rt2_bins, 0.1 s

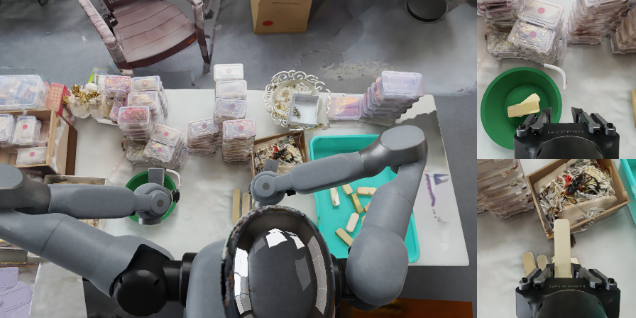R 304 -47 150, 23 -3 -97, -26 -96 -3, 26. L 291 268 171, 34 0 -94, 0 -100 0, 35. Camera -19 49 1329, 35 -1 -94, 0 -100 1

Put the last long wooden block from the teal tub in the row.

0 127 136 123 128 128 131 255 128 128 128 128 128 128 171
